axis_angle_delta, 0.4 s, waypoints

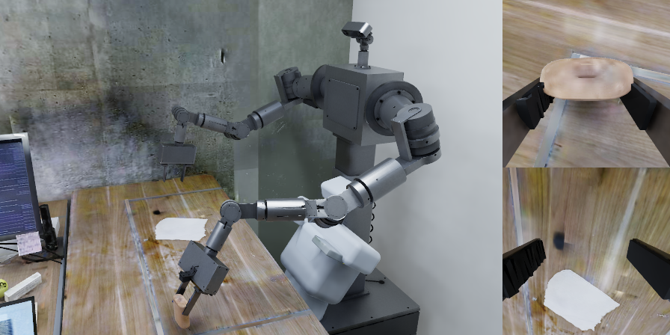R 712 -306 139, 20 -4 -98, -97 -17 -19, 80. L 851 557 89, 55 13 -82, 24 -97 1, 56. Camera 1023 1617 893, -32 -88 -34, -94 34 0

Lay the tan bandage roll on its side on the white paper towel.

right position: 0.0 0.0 0.0; gripper: 8.1
left position: 1.1 -4.5 0.3; rotation: -0.81 -0.25 0.54 11.6; gripper: 4.5
